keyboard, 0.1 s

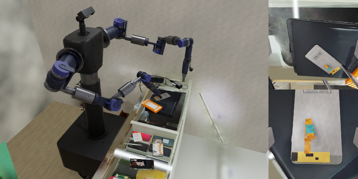R 201 1069 1487, 50 81 30, 50 0 -86, 85. L 412 903 1496, 0 100 0, -34 0 -94, 89. Camera 1141, 0 56 83, 100 0 0

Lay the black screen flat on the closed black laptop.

R> a8 r14 s7 x1 L> x1
